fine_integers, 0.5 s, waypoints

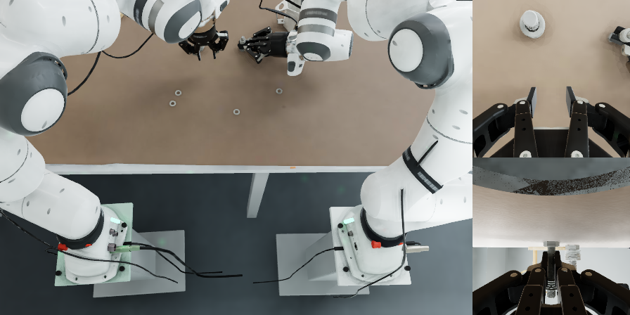R 557 -33 25, 33 85 -41, -93 36 -1, 10. L 471 76 84, 9 -5 -99, 9 -99 6, 42. Camera -219 6 985, 37 -2 -93, 0 -100 2
55745,-3287,2459,-11759,17126,7531,970,47071,7566,8356,30782,1377,1412,4184

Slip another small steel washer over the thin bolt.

55566,-3367,1883,-11896,17245,7490,0,39164,16349,5186,31418,1137,39,4226
